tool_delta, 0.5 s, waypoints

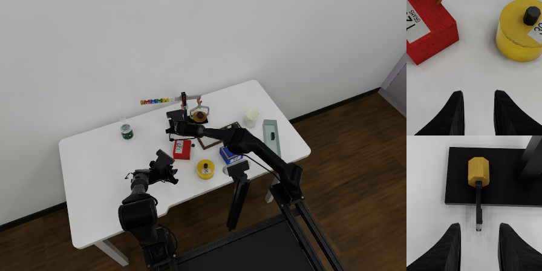R -126 1111 836, -16 79 59, 97 0 26, 25. L -131 1045 563, 45 69 56, 78 1 -63, 21. Camera 1181, 0 81 58, 100 0 0

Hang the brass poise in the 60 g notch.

R500502508499500500499 L500500500500500500499
